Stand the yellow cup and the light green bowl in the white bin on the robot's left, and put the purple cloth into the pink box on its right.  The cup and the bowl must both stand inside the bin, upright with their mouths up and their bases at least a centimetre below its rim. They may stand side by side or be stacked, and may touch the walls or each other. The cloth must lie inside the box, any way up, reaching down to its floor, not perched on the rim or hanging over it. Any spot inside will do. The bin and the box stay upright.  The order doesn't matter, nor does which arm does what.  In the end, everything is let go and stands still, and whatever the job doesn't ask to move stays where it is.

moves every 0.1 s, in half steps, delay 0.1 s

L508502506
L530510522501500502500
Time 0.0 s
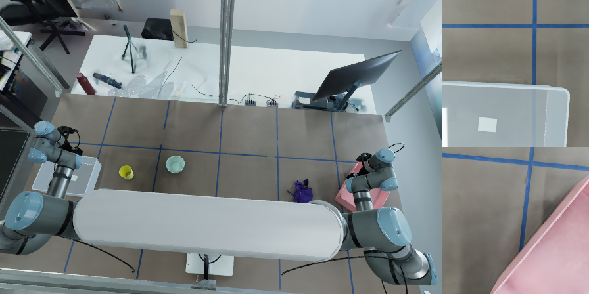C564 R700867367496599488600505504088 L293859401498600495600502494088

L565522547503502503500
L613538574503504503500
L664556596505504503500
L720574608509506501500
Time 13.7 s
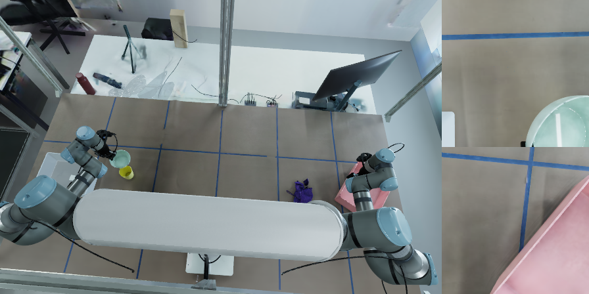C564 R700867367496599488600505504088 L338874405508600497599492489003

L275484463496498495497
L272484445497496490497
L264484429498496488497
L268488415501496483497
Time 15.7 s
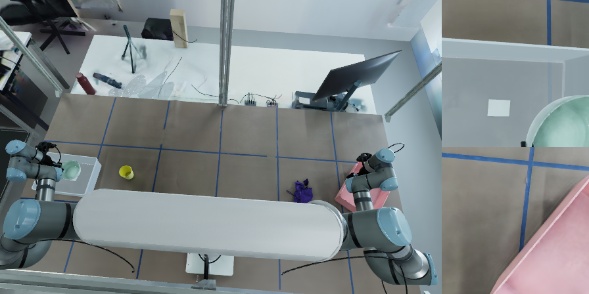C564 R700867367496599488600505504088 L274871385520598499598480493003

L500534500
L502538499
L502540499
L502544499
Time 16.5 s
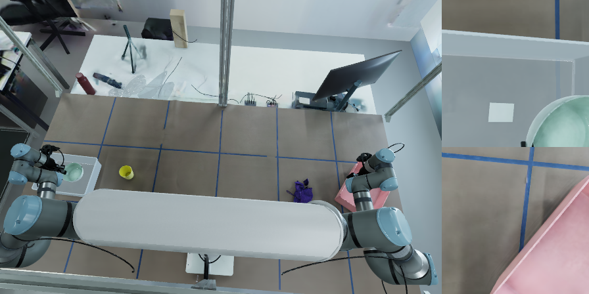C564 R700867367496599488600505504088 L274881384520598499598480493003

L503548503
L503548503
L503548503
L503548501
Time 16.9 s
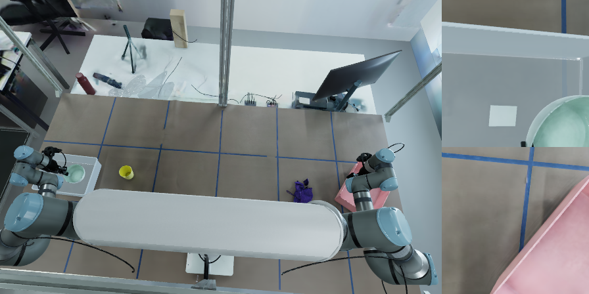C564 R700867367496599488600505504088 L274886384520598499598480493003

L503550501
L503550501
L501544502
L501544504
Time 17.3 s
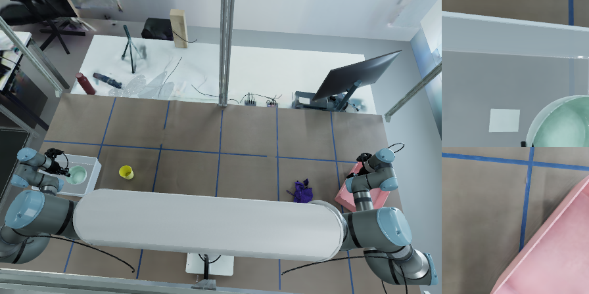C564 R700867367496599488600505504088 L274892384520598499598480493003

L501544504
L501546504
L503548501
L503540501
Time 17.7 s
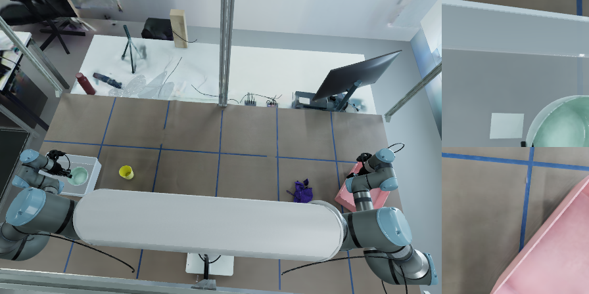C564 R700867367496599488600505504088 L274898384520598499598480493003

L503534501
L503528501
L503520503
L501512504
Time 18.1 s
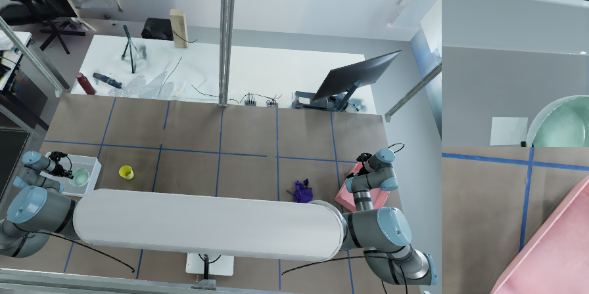C564 R700867367496599488600505504088 L274902384520598498598480493003

L501506504500500500519
L501502504500500500519
L503500501500500500540
L503500501500500500540
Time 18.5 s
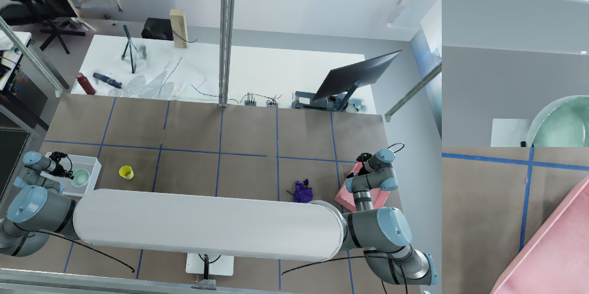C564 R700867367496599488600505504088 L274903384520598499598479493008

L501488502500500500532
L497476503500500500524
L495470504500500500512
L494462502
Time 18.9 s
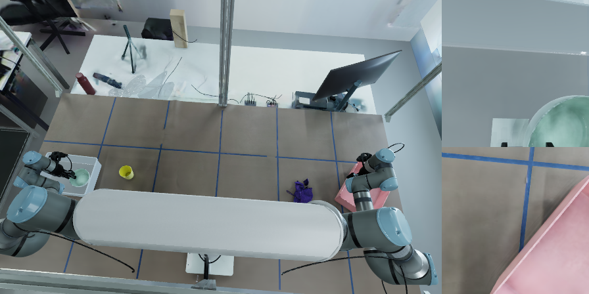C564 R700867367496599488600505504088 L274902384520598498598480493044

L494458502
L494454502
L496452501
L496450501
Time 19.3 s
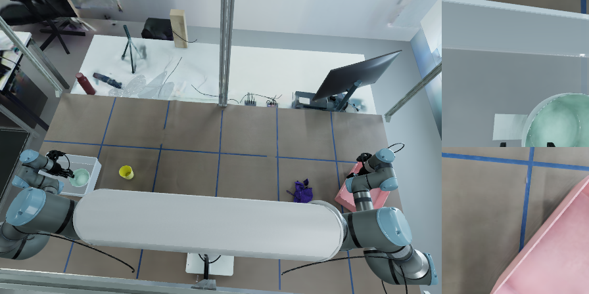C564 R700867367496599488600505504088 L273897384520598498598480493046

L496450501
L499450503
L501450502
L501448502
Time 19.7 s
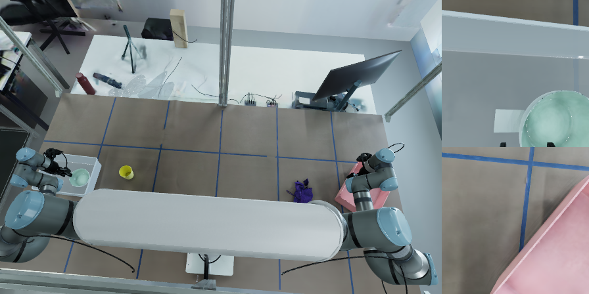C564 R700867367496599488600505504088 L272891384520598498598480493046

L501452502
L501464502
L501476502
L502486499
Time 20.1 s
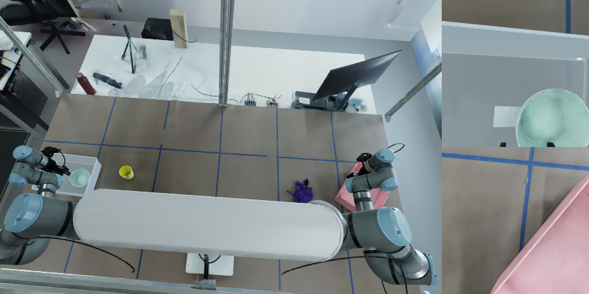C564 R700867367496599488600505504088 L272886385520598498598479493046

L502492499
L502496499
hold
hold
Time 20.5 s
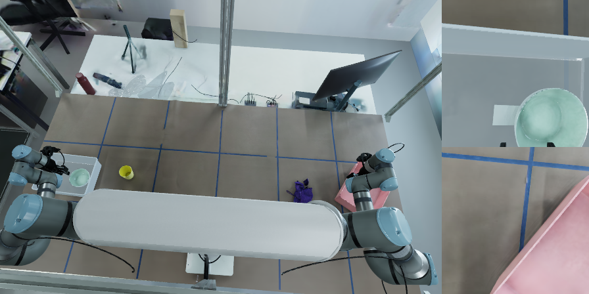C564 R700867367496599488600505504088 L272885384520598498598479493046

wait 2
L510500505
L538496520499500503500
L582492535496502508500
L636488552495502512500
L691482562497502516500
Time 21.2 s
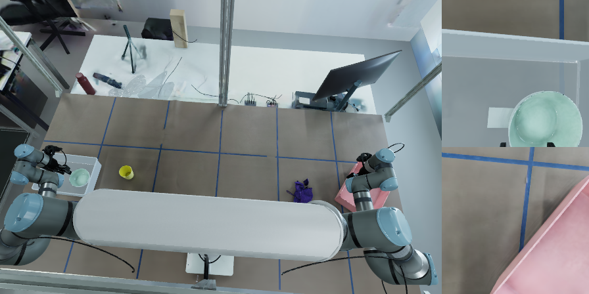C564 R700867367496599488600505504088 L276884386519598498598480493046

L741480561499502517500
L700484545500502513500
L726482535501502510500
L744478518502500508500
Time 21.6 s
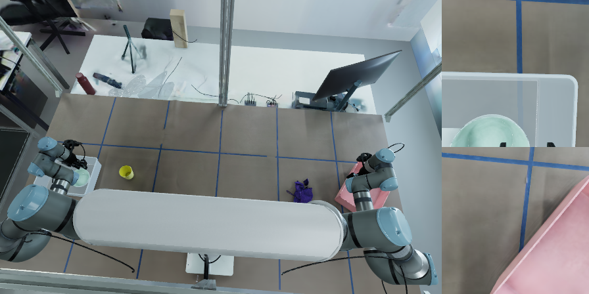C564 R700867367496599488600505504088 L300882393513599497599487492046

L767474503503500503500
L715478496
L707476486504500499500
L681478477
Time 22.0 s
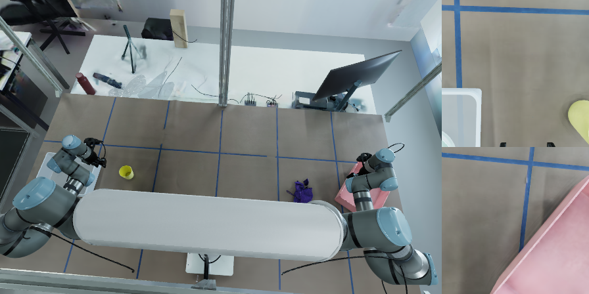C564 R700867367496599488600505504088 L329879395511599497599489492046

L648480479503498497500
L605486482
L563490489
L534496494
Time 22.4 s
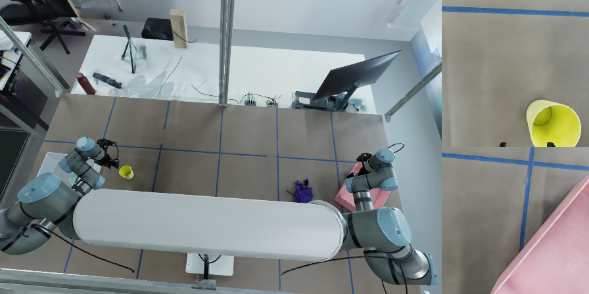C564 R700867367496599488600505504088 L347877392512599499599488493046

L516498497
L508500500
L504500501
hold
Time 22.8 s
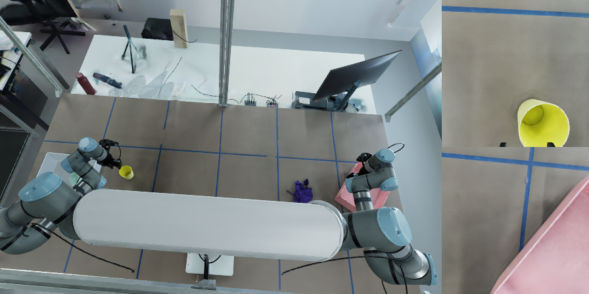C564 R700867367496599488600505504088 L350876392512599499599488493046

hold
L503512501
L503524501
L503532501
L500540500
L500544500
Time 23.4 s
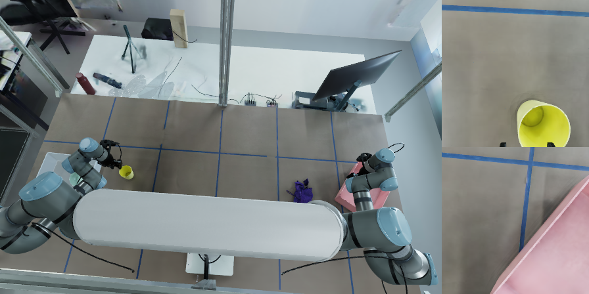C564 R700867367496599488600505504088 L350878392512599499599488493046

L500544500
L500542500
L501540502
L501534502
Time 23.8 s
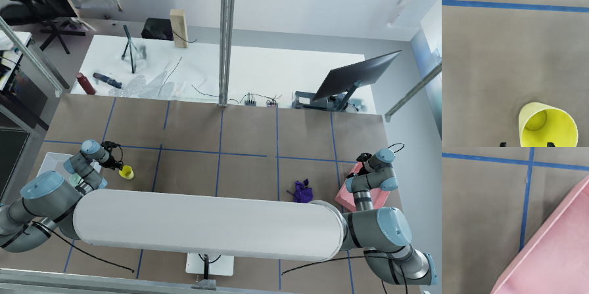C564 R700867367496599488600505504088 L350883392512599499599488493046

L501532502
L502530499
L502528499
L502526499
